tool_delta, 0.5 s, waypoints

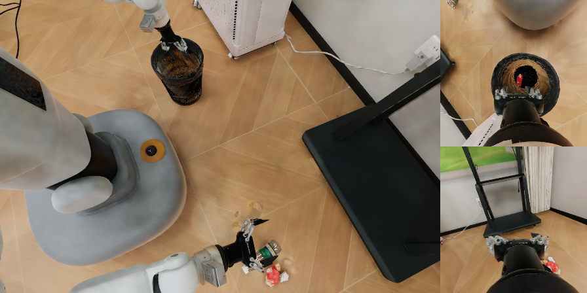R 160 697 -39, 89 38 26, 21 18 -96, 101. L -178 784 700, 23 97 -7, -92 24 29, 65. Camera 1049, 0 94 34, 100 0 0

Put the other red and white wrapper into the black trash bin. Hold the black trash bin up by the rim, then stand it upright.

R402597532490471507500 L507524461501506490501
